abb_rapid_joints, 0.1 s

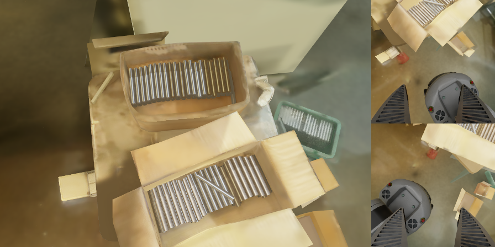R joints 39 -65 -88 -118 137 -78 -44, 405 -171 936, 6 16 -99, 70 -71 -7, 119. L joints -24 65 73 -110 -150 71 59, 450 160 935, 11 -24 -96, -46 -87 17, 119. Base. Camera 685 53 1508, 32 -4 -95, -3 -100 3
T_ROB_R: MoveAbsJ [38.7,-65.0,-87.9,-117.8,137.4,-78.4,-44.2], vmax, fine, tool0;
T_ROB_R: g_MoveTo 119.4;
T_ROB_L: MoveAbsJ [-24.0,64.7,73.1,-109.6,-150.4,71.0,58.7], vmax, fine, tool0;
T_ROB_L: g_MoveTo 118.9;
Set_base [0.0,0.0,0.0];

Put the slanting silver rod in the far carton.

T_ROB_R: g_MoveTo 119.2;
Set_base [9.6,1.5,0.1];
